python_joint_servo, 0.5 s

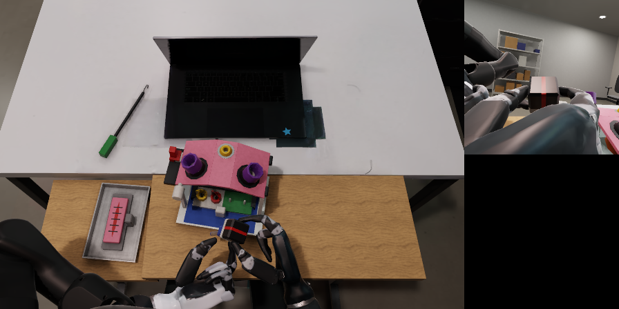R joints 4 7 8 -28 -12 4 19, 328 -13 215, 18 94 28, 96 -23 14, 35, tips 10 90 163, 11 146 178, -5 101 117, -19 108 113, -38 117 110. L joints -57 37 -107 -44 152 -24 -51, 320 19 172, 94 -17 29, -1 -87 -49, 25, tips 11 104 158, 11 155 162, 26 112 111, 34 109 111, 57 108 108. Camera 133 -19 880, 47 4 -88, 9 -100 0
right.servo_j([0.067, 0.129, 0.147, -0.483, -0.204, 0.074, 0.339])
right.gripper.move(0.035)
right.move_thumb(0.010, 0.090, 0.163)
right.move_index(0.011, 0.146, 0.178)
right.move_middle(-0.005, 0.101, 0.117)
right.move_ring(-0.019, 0.108, 0.113)
right.move_little(-0.038, 0.117, 0.110)
left.servo_j([-0.994, 0.645, -1.864, -0.772, 2.656, -0.416, -0.891])
left.gripper.move(0.025)
left.move_thumb(0.011, 0.104, 0.158)
left.move_index(0.011, 0.155, 0.162)
left.move_middle(0.026, 0.112, 0.111)
left.move_ring(0.034, 0.109, 0.111)
left.move_little(0.057, 0.108, 0.108)

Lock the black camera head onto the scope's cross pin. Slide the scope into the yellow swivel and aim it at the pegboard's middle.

right.servo_j([0.008, 0.104, 0.139, -0.471, -0.169, 0.092, 0.374])
right.gripper.move(0.000)
left.servo_j([-1.004, 0.650, -1.874, -0.794, 2.597, -0.384, -0.905])
left.gripper.move(0.031)
left.move_thumb(0.011, 0.105, 0.157)
left.move_index(0.011, 0.154, 0.161)
